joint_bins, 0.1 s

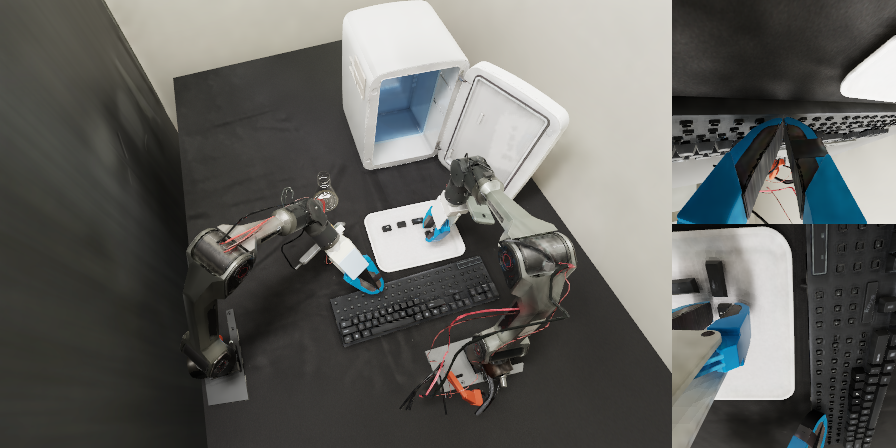R joints -8 101 -73 1 66 -132, 340 -242 24, -2 0 -100, -99 -14 2, 28. L joints 35 114 -70 -51 61 93, 173 -76 31, -40 -56 -73, 64 -74 22, 0. Camera -135 26 955, 48 0 -88, -2 -100 -2

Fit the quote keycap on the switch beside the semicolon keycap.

128 128 128 128 128 128 16 128 129 127 129 129 127 0
